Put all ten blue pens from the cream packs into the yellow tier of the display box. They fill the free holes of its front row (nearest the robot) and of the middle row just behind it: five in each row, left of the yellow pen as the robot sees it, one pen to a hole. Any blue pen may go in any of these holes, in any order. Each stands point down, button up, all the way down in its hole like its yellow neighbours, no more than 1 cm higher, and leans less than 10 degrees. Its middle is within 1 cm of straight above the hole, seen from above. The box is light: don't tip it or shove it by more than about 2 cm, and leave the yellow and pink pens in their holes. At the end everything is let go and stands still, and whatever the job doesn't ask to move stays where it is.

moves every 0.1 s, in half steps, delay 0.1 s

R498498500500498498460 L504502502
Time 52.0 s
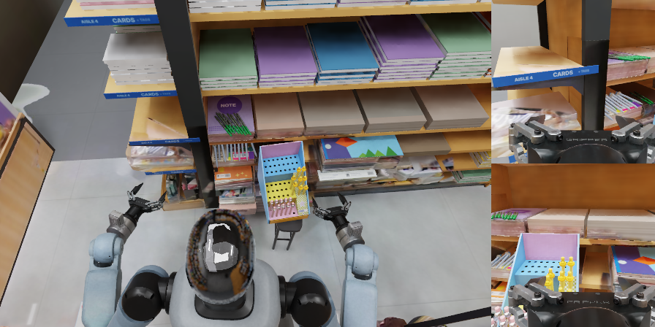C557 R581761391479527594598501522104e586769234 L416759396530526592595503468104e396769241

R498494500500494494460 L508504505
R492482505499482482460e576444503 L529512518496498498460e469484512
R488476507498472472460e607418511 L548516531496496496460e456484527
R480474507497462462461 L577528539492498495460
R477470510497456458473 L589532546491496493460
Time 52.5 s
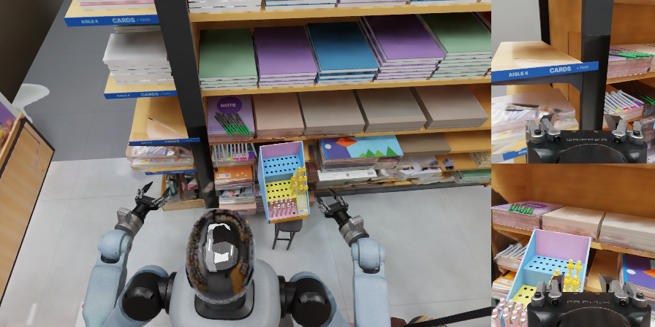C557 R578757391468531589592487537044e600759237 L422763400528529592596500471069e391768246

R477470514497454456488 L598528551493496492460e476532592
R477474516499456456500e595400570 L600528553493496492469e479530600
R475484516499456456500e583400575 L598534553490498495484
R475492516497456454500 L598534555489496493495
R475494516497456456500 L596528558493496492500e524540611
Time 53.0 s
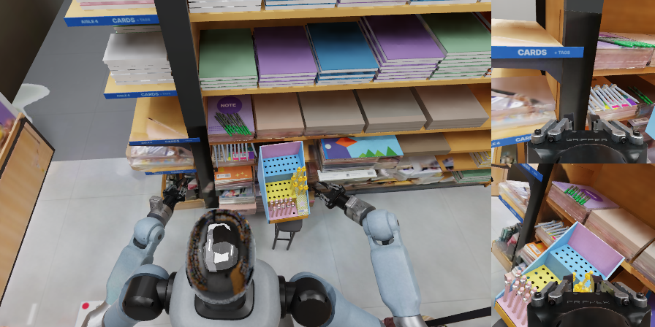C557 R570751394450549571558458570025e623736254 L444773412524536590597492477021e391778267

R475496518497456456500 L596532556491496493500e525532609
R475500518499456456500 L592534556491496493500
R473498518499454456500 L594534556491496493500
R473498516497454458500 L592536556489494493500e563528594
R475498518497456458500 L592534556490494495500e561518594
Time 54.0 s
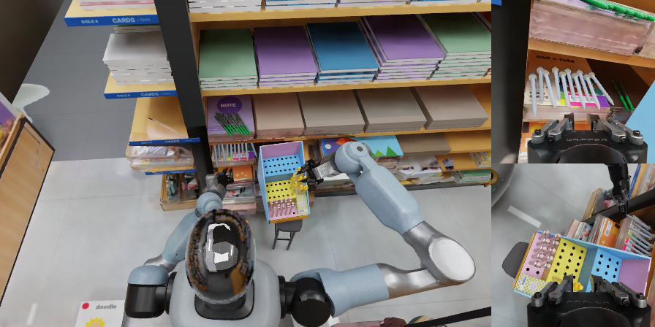C557 R554751401465589528451457576025e628688303 L489792439520549585597477491021e420791311

R471500516499454456500 L562532562494496496500
R473500516497454456500 L540530557
R473500516497454456500 L529522550e498472562
R477500516499458460500e420424560 L511516539e474468558
R481500513500462464500e421426545 L500508534
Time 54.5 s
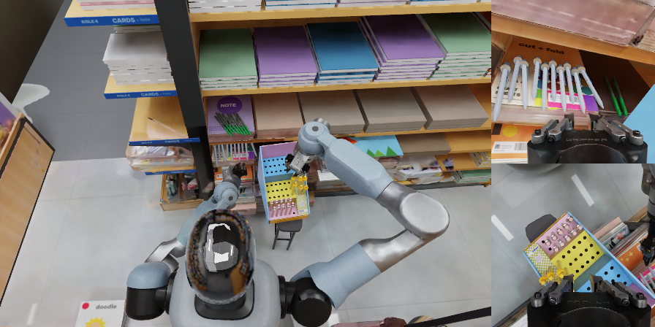C557 R547752404493598517413485548025e614670324 L501799451519552583596473494021e427787325

R495498508500476474500 L499504520
R498498506499486486500 L501500512e478478530
R502498504500494494500 L500496506e478480526
Re488484499 L495492508
Re490486497 L498494504
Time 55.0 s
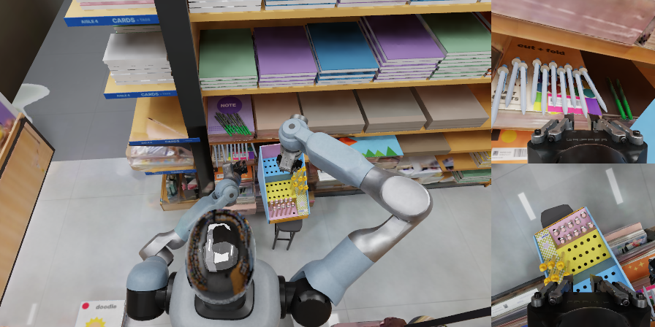C557 R545752406505599516405500533025e603661330 L501801454519552583596474494021e423783331

L498496504
L498496504
L498494504
L498494504
L498494504
L498494504
L498494504
L500496502
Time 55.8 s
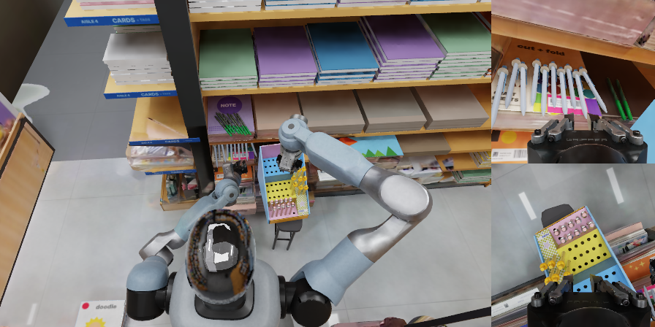C557 R545752406506598516405500533025e602659330 L501801455519552584597474494021e423783331

hold
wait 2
L505504508500498502500
L507508516
L516516531498496506500e513476541
L519524545499496510500e522466555
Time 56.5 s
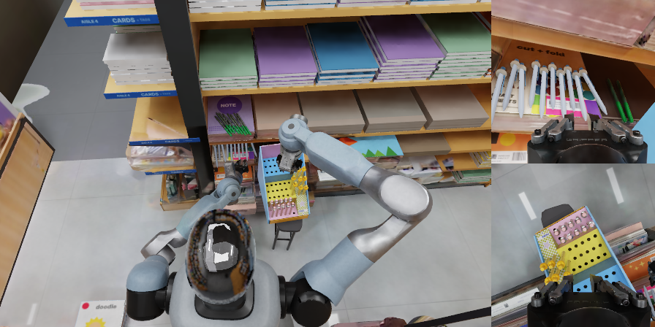C557 R545751406506598516405500533025e602659330 L502802457517552584597476496021e425782333

L521522547499496512500
L517526541499496510500
L510524529498498506500
L505524522e500478526
L501518514e490478523
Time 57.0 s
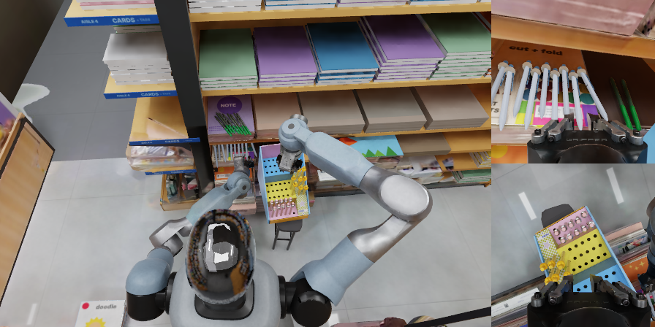C557 R545751406506598516405500533025e602659330 L507807466511554584598482498021e432776342

L499508510
L498504504500500500479
L500504500500500500479
L500502500500500500488e491490509
L500502500500500500491e491490509
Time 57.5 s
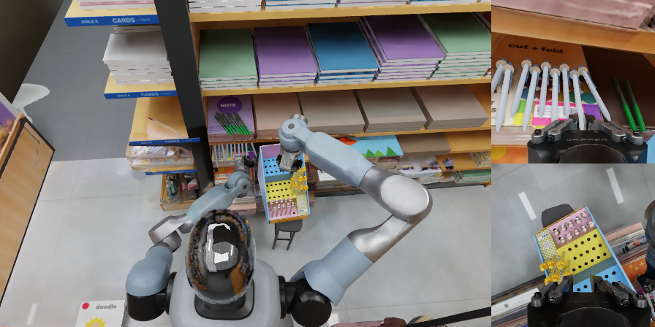C557 R545751406506598516405500533025e602659330 L507809467511554584598483499009e431774345

L496490498500500500491
L498480494500500500491
L500472494
L500468494
L498480496e487488511
